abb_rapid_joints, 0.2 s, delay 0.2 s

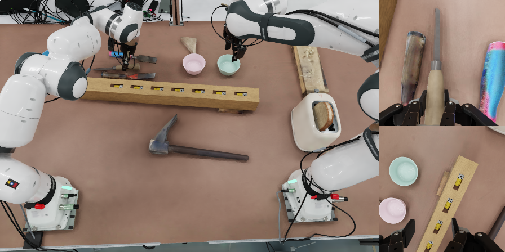R joints 17 2 16 -113 0 115 106, 475 -214 311, 0 0 -100, -95 -31 0, 62. L joints -28 62 3 -60 11 106 -120, 658 289 19, -14 33 -93, 99 3 -14, 32. Camera -200 -24 1073, 43 -2 -90, -3 -100 1
T_ROB_R: MoveAbsJ [17.2,2.4,15.8,-112.5,-0.2,115.3,105.6], vmax, fine, tool0;
T_ROB_R: g_MoveTo 62.1;
T_ROB_L: MoveAbsJ [-27.5,62.1,3.0,-60.1,11.5,105.7,-120.0], vmax, fine, tool0;
T_ROB_L: g_MoveTo 31.7;

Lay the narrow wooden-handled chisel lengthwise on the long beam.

T_ROB_R: MoveAbsJ [18.9,2.9,17.5,-113.8,-0.5,117.0,111.1], vmax, fine, tool0;
T_ROB_R: g_MoveTo 62.3;
T_ROB_L: MoveAbsJ [-28.1,57.9,3.1,-63.1,12.2,104.9,-119.2], vmax, fine, tool0;
T_ROB_L: g_MoveTo 0.2;
